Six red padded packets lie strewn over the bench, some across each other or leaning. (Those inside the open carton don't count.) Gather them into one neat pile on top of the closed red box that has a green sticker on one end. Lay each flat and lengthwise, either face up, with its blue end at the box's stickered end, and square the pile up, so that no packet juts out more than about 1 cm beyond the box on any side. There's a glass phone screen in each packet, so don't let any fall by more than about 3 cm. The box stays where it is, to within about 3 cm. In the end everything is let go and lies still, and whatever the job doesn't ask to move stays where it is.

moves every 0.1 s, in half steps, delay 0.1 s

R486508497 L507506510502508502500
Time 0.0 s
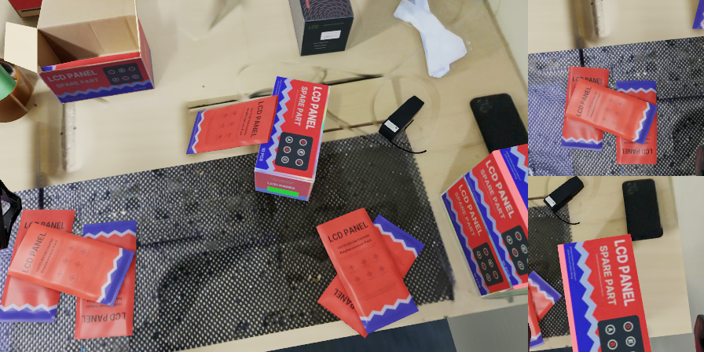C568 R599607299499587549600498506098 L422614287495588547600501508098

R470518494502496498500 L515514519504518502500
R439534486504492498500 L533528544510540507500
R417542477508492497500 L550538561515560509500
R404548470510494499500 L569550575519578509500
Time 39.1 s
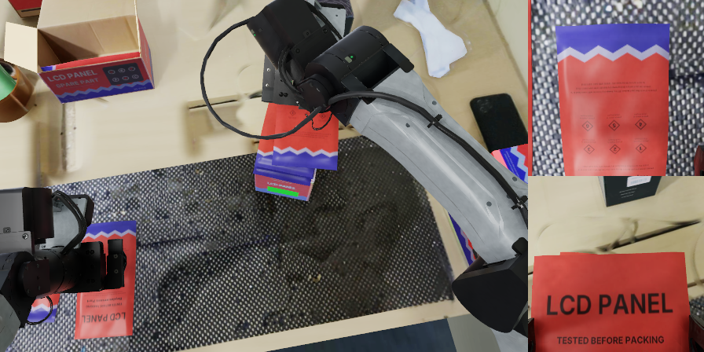C568 R518639347508580559599500487088 L434676284501596528600498506097

R489466515517518511490 L497524490496494506500
R489474513513514509490 L495510492498494504500
R487484511510510507490 L493504492500494502500
R492494505506506504490 L494502494500494502500
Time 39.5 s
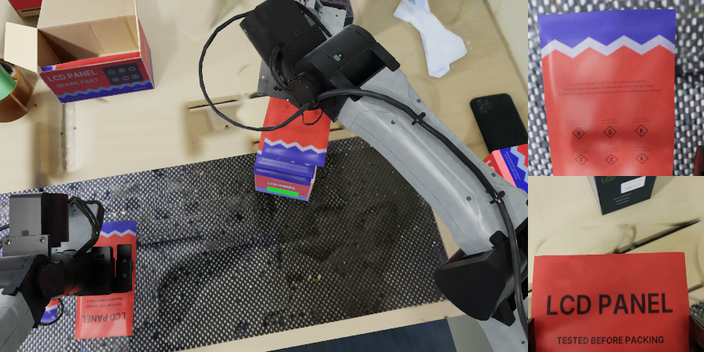C568 R518641349511579560598503479088 L434680283499597526600500505097

R494494504504504502490 L494502494500494502500
R496492502 L494500494500494502500
R496492502504502504490 L494500494500494502500
R498488502 L494500494500494502500
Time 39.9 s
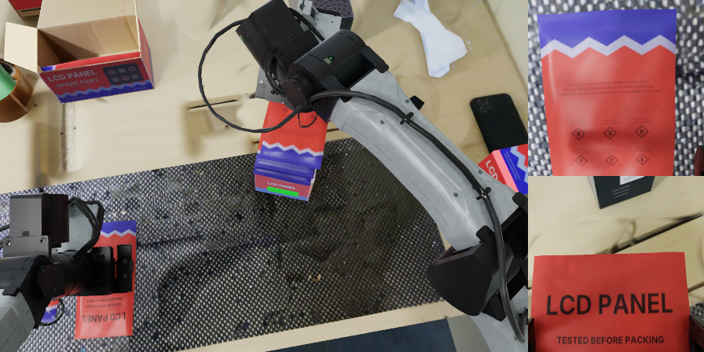C568 R517646350512580558598501478088 L434680283499596526600500505097

R496474502506502504490 L494500494500494502500
R494474500506502504490 L494500494500494502500
R494472502506502504490 L494498496
R494470502508502505490 L496496498
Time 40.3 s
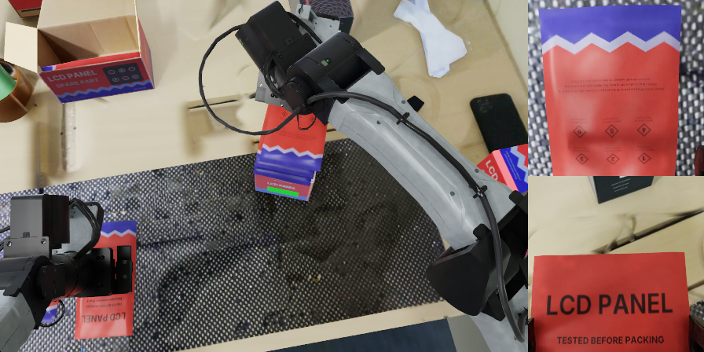C568 R517647349513581557598500478088 L434680283498597526600500506097

R492464503510502507490 L496496498
R494460504510502507490 L498496498
R494462504510502507490 L498496500
R494460504510502507490 L498494500
R494460504510502507490 L498494500
R492460503510502507490 L498494500
R492460503510502507490 L498494500
R494460504510502507490 L498494500
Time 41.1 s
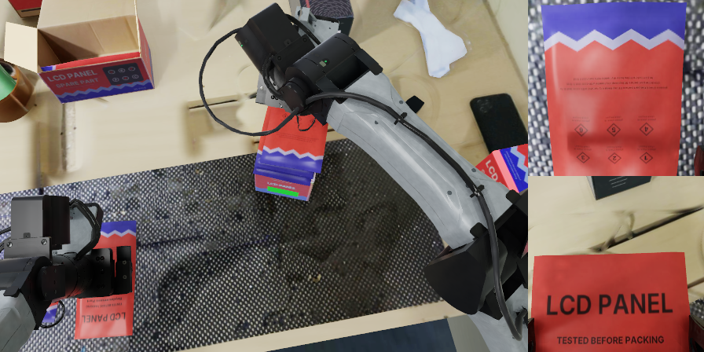C568 R518648349513581557598499478088 L434681282498597525600500507097

R494460506510502507490 L498496500
R494460504510502507490
R492460503510502507490
R492460503510502507490
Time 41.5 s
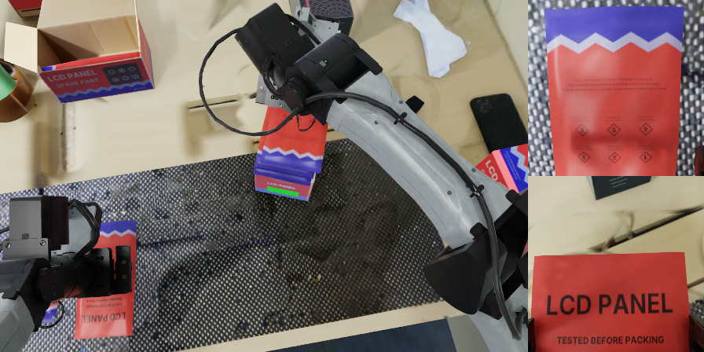C568 R518648349513581557598499478088 L434680282498596526600501507097

R494460504510502507490
R494460506510502507490
R494460504510502507490
R492460503509502509490
R492460503510502507490
R492460503510502507490
R494460504510502507490
R494460504510502507490
R494460504510502507490
R492464505510502507490 L502506500
R492468507510502507490 L502514500
R492476507508504507490 L504518500498500500500
R492482507508504505490 L504520502
R492486507506502504490 L504524502
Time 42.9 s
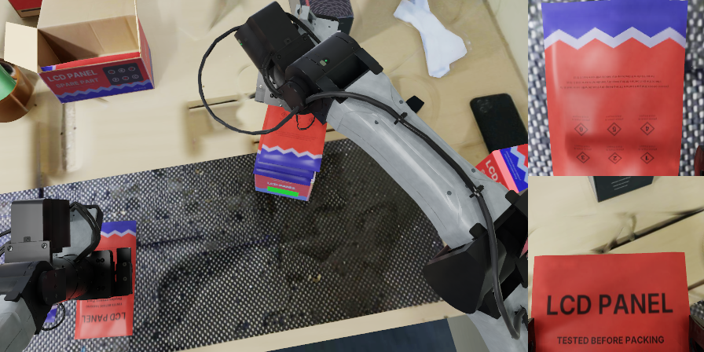C568 R517648350513581557598500478088 L434681282497596527600501507097

R493490508506502502490 L504528500
R493484508506502504514 L504528498
R493478508508502505511 L504524500
R494474506508502505508 L504524500
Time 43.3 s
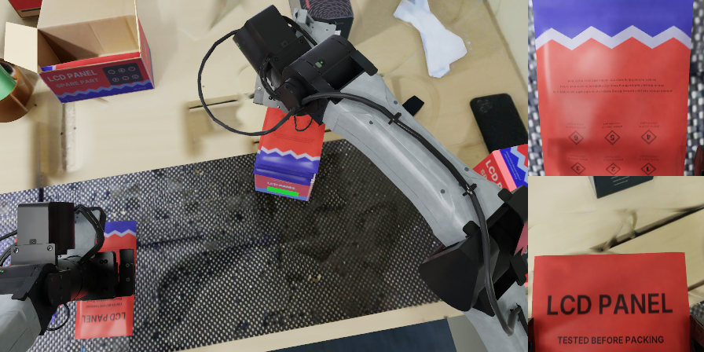C568 R517650350513581556598499478093 L434684282497596527600501507097

R494474506508502505500 L502524502
R496458506510502507500 L502524500
R496446504511502509500 L502522502
R500418498515502511500 L502516502
